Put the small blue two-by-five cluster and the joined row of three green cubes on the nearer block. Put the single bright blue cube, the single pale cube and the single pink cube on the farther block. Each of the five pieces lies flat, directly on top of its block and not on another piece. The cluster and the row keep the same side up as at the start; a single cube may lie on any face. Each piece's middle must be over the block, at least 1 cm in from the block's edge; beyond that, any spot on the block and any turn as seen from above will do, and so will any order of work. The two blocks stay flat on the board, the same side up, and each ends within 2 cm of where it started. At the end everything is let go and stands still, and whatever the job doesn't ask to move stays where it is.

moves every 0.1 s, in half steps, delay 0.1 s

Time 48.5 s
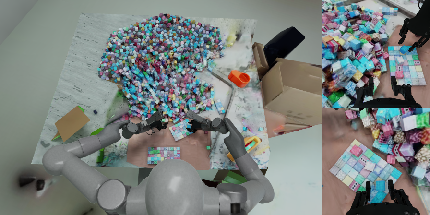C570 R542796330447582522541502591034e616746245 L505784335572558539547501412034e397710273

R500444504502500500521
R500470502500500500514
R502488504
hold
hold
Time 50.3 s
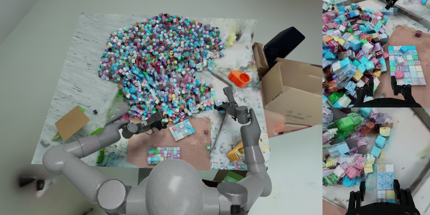C570 R597800368481582555595501532055e616744252 L505784335572558539547501412034e397710273

R506502502
hold
hold
hold
hold
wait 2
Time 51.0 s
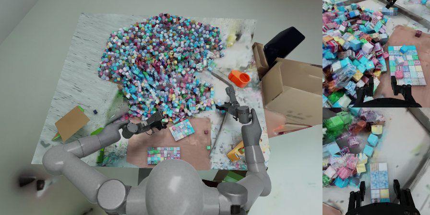C570 R599800368482582555596501529055e615744252 L505784335572558539547501412034e397710273

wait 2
R500518502500502500500
R500536504500504500500
R500544500
R498542498
R500532498
R500522498
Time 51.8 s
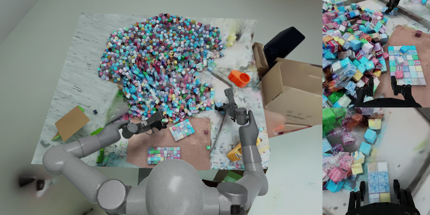C570 R599808369483582555596501527055e613746253 L505784335572558539547501412034e397710273

R500510498500500498460
R498504498500500498460
R496500500500500500460
R496500500500500500460
R498500498498500500460
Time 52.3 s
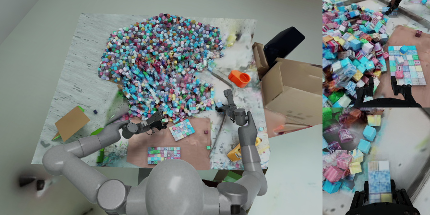C570 R599810369484582556596500527040e612747253 L505784335572558539547501412034e397710273

R498500498498500500460
R502480498
R504460498
R504446502
R500444502
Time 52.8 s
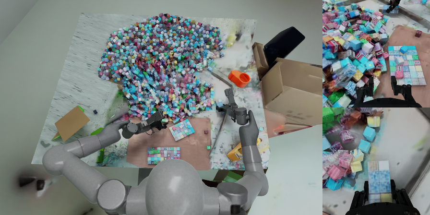C570 R600806368484582554596501527040e613746252 L505784335572558539547501412034e397710273

R498464504e516484499
R500484504e512488501
R502496502
R500496502
R500496502
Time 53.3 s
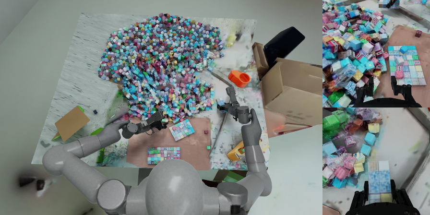C570 R600801368484582555596501527040e616743252 L505784335572558539547501412034e397710273

R500496502
R500496502
R500496502
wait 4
R487486489500492500490
R477474479500486500490
R464476464500482500490
R453480452500480500490
R458486454500482500490
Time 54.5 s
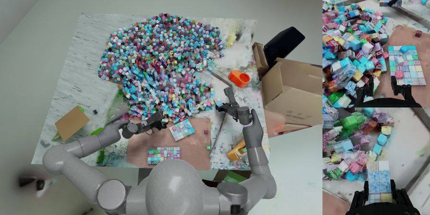C570 R595796365479582554594500535040e619741250 L505784335572558539547501412034e397710273

R458488456498480500490
R451490452498478500490e527472479
R447490449500478500490e527470477
R470496465500486498490
R468500466500486500490
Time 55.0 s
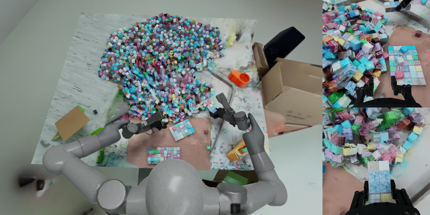C570 R582792353469581549585501553040e625735243 L505784335572558539547501412034e397710273

R456496456500482500490
R447498447498478500490
R466500466498486500490
R468500466500488498490
R456498456500482500490
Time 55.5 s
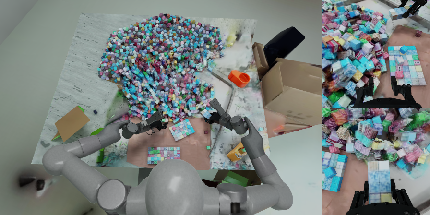C570 R572790343462581544576501565040e627732240 L505784335572558539547501412034e397710273

R445500447500478500490e514476493
R468502466498486500490e512480497
R468502468498486500490
R456498460502482500490
R445500449500478500490
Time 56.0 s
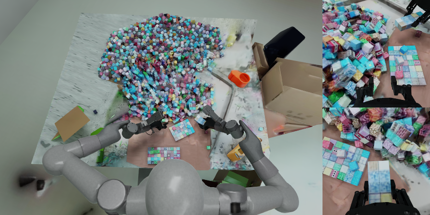C570 R561790333456581538565501576040e630729239 L505784335572558539547501412034e397710273

R466504466498486500490
R466502468500488500490
R456500458500482500490
R445504447500478500490
R466502468500486500490
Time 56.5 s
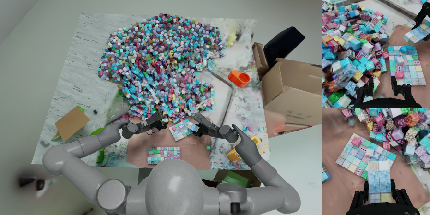C570 R550790322450581530552501585040e630728238 L505784335572558539547501412034e397710273

R464502468500486500490
R454502460500482500490
R441504449498480502490
R464502470500488500490
R464504468500486500490
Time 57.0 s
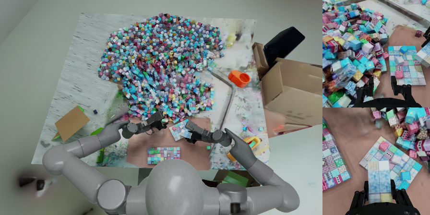C570 R540791313447582523540501592040e629729239 L505784335572558539547501412034e397710273

R454506458500482500490
R441508447498478502490
R464504468500486502490
R464506470500488500490
R456512460500484500490
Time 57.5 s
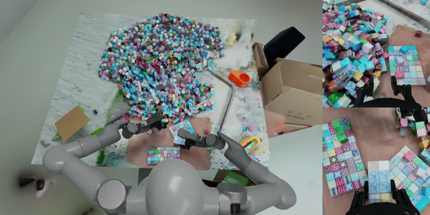C570 R529793303444582515526500597040e627732242 L505784335572558539547501412034e397710273

R443514447498478502490
R464508468500486500490
R464512470500488500490
R458524462500484500490
R462522462498484500490
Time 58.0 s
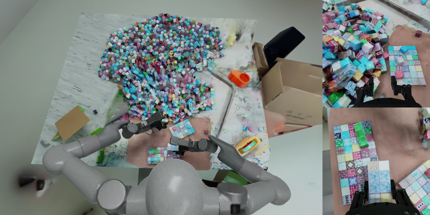C570 R520795295443582508513500599040e624736245 L505784335572558539547501412034e397710273

R477528479498488500490
R485538489500492500490
R494534494
R498522496
R500512500500500500516
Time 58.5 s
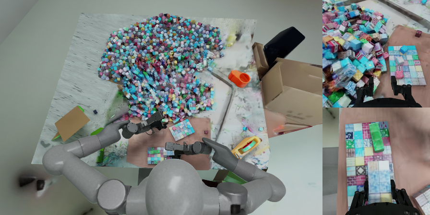C570 R514803289442582502503500600040e621739247 L505784335572558539547501412034e397710273

R500508498498500500516
R500504500498500500514
R500500500
R500480500
R500460500
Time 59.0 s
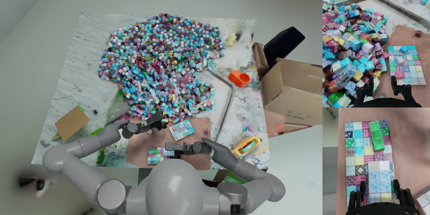C570 R514803289442582501503501600055e621739247 L505784335572558539547501412034e397710273

R500446504
R500442504
R500466504
R500490504
hold
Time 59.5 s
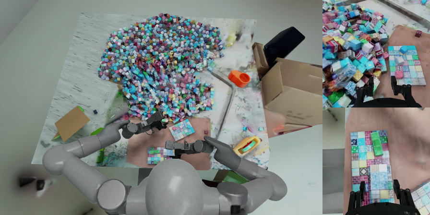C570 R514793289442582501503501600055e622737249 L505784335572558539547501412034e397710273

hold
R512478501
R522456501
R524450503
R524454503
R514474501
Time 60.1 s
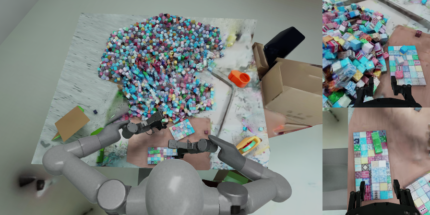C570 R517786288442582500503501600055e625733248 L505784335572558539547501412034e397710273

R504492502
hold
hold
hold
hold
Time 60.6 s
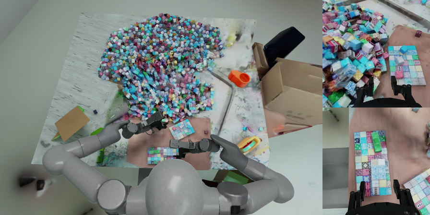C570 R519783289442582501503501600055e626731247 L505784335572558539547501412034e397710273

hold
hold
hold
hold
hold
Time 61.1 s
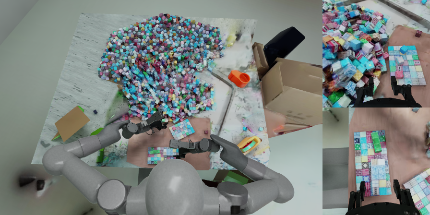C570 R519783289442582501503501600055e626731247 L505784335572558539547501412034e397710273

hold
hold
hold
hold
hold
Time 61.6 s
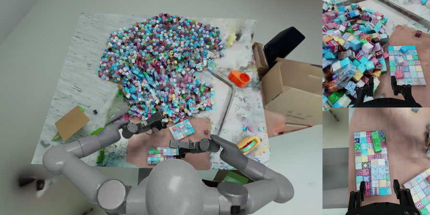C570 R519783289442582501503501600055e626731247 L505784335572558539547501412034e397710273

done
